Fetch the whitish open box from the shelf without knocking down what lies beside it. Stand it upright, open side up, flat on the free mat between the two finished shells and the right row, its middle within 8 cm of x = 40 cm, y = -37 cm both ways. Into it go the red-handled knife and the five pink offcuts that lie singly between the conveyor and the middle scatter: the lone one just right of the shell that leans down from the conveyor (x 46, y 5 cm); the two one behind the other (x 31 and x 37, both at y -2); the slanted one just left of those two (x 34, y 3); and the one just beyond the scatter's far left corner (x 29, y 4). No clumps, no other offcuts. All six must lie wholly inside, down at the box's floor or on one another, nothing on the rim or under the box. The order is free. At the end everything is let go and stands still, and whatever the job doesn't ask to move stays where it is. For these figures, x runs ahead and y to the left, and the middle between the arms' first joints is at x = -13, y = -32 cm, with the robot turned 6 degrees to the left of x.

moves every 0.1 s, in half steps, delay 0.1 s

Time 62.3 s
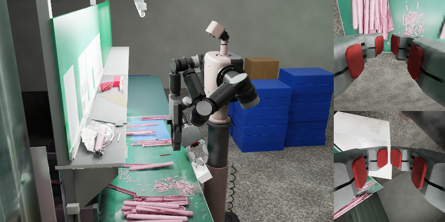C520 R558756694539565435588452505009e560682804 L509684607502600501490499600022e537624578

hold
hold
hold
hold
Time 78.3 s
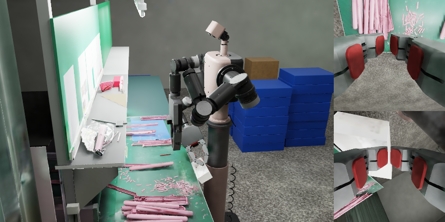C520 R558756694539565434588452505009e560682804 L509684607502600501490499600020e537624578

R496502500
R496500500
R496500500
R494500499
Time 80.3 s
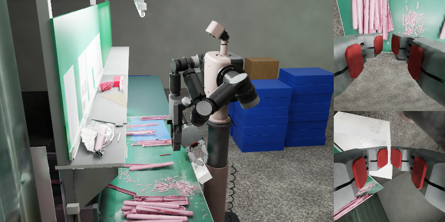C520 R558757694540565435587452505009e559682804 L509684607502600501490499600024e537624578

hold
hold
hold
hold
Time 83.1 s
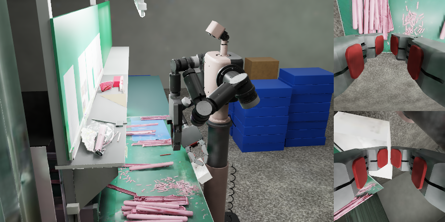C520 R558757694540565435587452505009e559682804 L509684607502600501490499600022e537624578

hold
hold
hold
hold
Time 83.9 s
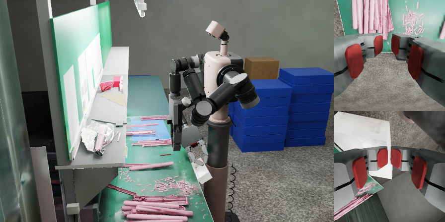C520 R558757694540565435587452505009e559682804 L509684607502600501490499600023e537624578

hold
hold
hold
hold
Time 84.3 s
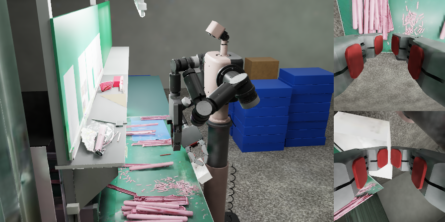C520 R558757694540565435587452505009e559682804 L509684607502600501490499600024e537624578

hold
hold
hold
hold
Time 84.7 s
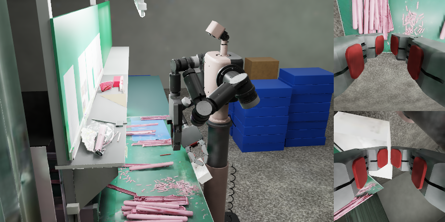C520 R558757694540565435587452505009e559682804 L509684607502600501490499600022e537624578

hold
hold
hold
hold
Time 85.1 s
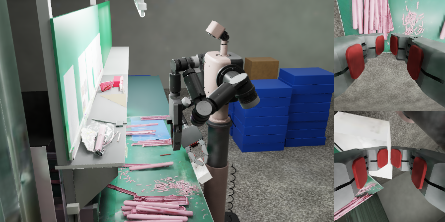C520 R558757694540565435587452505009e559682804 L509684607502600501490499600021e537624578

hold
hold
hold
hold
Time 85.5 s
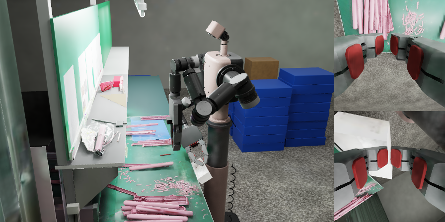C520 R558757694540565435587452505009e559682804 L509684607502600501490499600022e537624578

hold
hold
hold
hold
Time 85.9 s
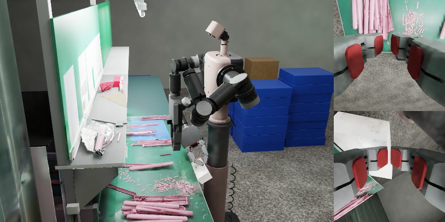C520 R558757694540565435587452505009e559682804 L509684607502600501490499600022e537624578

hold
hold
hold
hold
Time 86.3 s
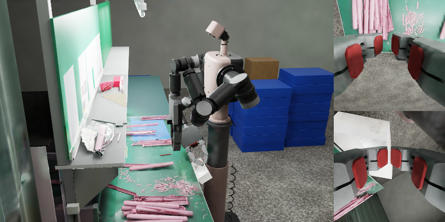C520 R558757694540565435587452505009e559682804 L509684607502600501490499600023e537624578

hold
hold
hold
hold
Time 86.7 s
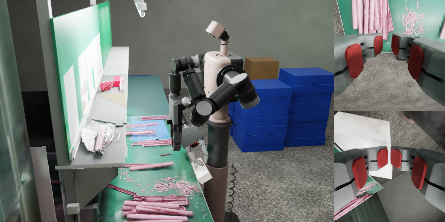C520 R558757694540565435587452505009e559682804 L509684607502600501490499600024e537624578

hold
hold
hold
hold
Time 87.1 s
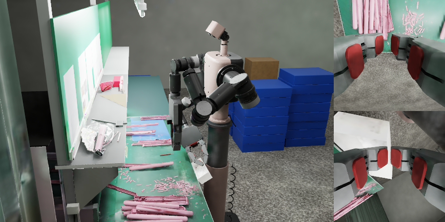C520 R558757694540565435587452505009e559682804 L509684607502600501490499600023e537624578

hold
L498502500e500502502
L496506502e498506504
L490514503498502502500e497510506
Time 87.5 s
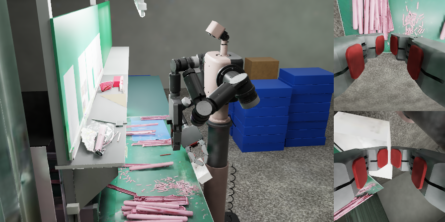C520 R558757694540565435587452505009e559682804 L509684607502600501490499599022e537624579

L483522504e497516510
L482528504498504502500e495524512
L478534504496506502500e496528516
L475542506496506504500e496534518
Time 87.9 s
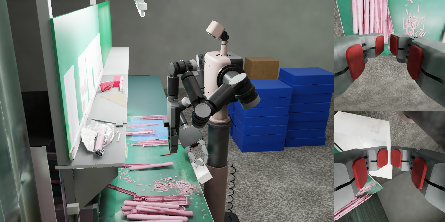C520 R558757694540565435587452505009e559682804 L505689607500600499492501600022e536628581

L473546507496506504500e498540520
L471550507496508504500e498542524
L469554509495508506500e502546524
L469558511493508505500e503548528
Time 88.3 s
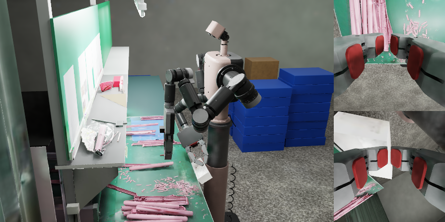C520 R558757694540565435587452505009e559682804 L498699609496600495497505600021e535636586

L471560511491512505500e505550531
L471558513493512507500e509554533
L472558515493512509500e515556536
L472558515491514509500e517556536
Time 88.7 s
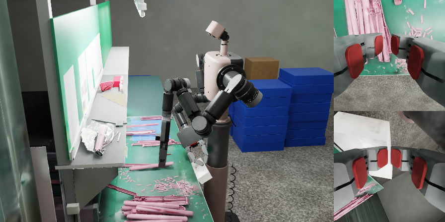C520 R558757694540565435587452505009e559682804 L491711611490599490505511599022e537647592

L474556520491516509500e520554540
L478552522491516509500e524554541
L480548520489516509500e528552541
L482542522491516511500e532550541
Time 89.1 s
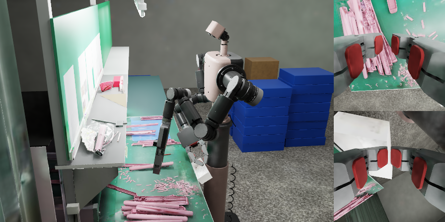C520 R558757694540565435587452505009e559682804 L484723614480597484516519597023e542659601

L486534525491516511500e536550542
L489530527491516511500e538546544
L489524527491514513500e540542542
L492516521489514511500e542538542
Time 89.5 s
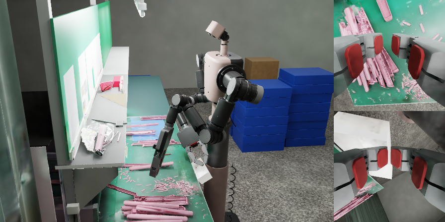C520 R558757694540565435587452505009e559682804 L480729619469593480525529592024e550669610

L494510524489514511500e540532544
L498504524491512511500e542530540
L500500520491512511500e543526538
L500496516491510511500e541522536
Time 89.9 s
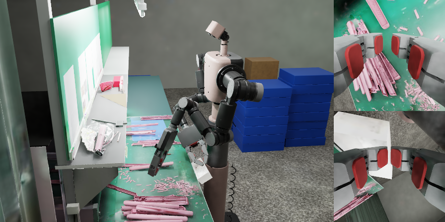C520 R558757694540565435587452505009e559682804 L479731623459588476531538587024e557676618

L505492515491508509500e537518536
L505488513491506507500e533512533
L505486511491506507500e531510531
L503486508491506507500e530510525
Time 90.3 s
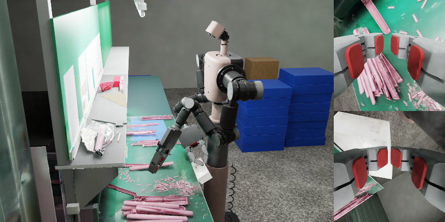C520 R558757694540565435587452505009e559682804 L478728626450582473533547581023e567680626

L504486504493504505500e526506521
L506486503493502505500e522504518
L506490503496502504500e519504514
L504494502498502502500e513502509
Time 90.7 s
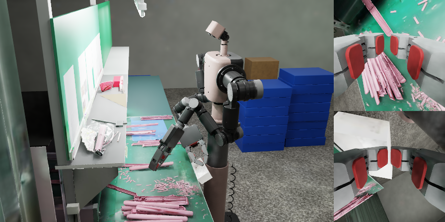C520 R558757694540565435587452505009e559682804 L479725627446578470533553578021e572681630

L502496500e508502505
Le504500502
hold
hold
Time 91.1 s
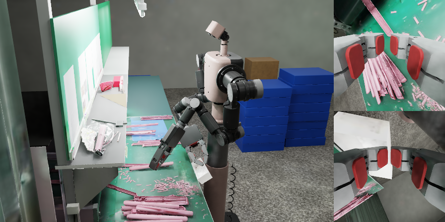C520 R558757694540565435587452505009e559682804 L480724627445578469533554577021e573682631

hold
hold
hold
hold
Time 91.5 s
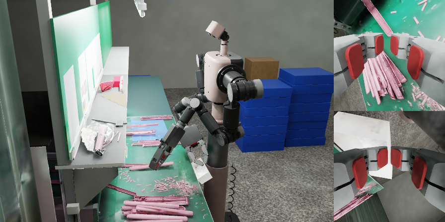C520 R558757694540565435587452505009e559682804 L480724627445578469534554577021e573682631

hold
hold
hold
hold
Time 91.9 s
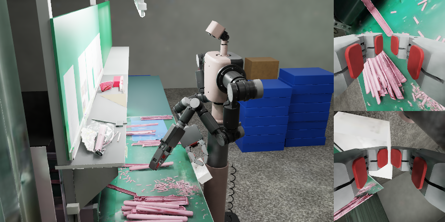C520 R558757694540565435587452505009e559682804 L480724627445578469534554577022e573682631

hold
hold
hold
hold
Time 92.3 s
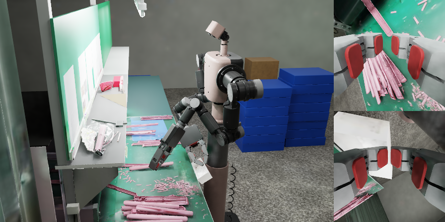C520 R558757694540565435587452505009e559682804 L480724627445578469534554577023e573682631

L496500498e504500500
L488498495498500504500e510502505
L481498488495500508500e521504508
L476500480491500509500e531504515
